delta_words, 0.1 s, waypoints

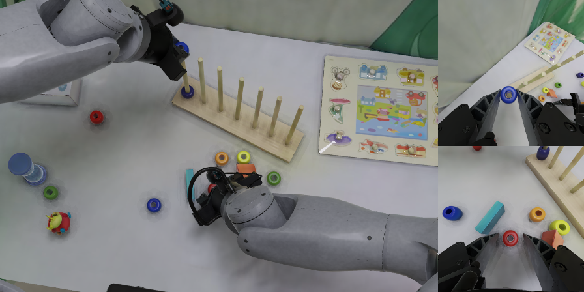R -9 1074 227, -29 87 41, 82 0 57, 43. L -69 866 426, 41 86 30, 59 0 -81, 28. Camera 1092, 0 96 28, 100 0 0

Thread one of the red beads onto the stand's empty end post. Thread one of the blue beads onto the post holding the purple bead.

R left 1 down 2 cw 1 close 43 L down 4 near 1 tipaway 0 open 10
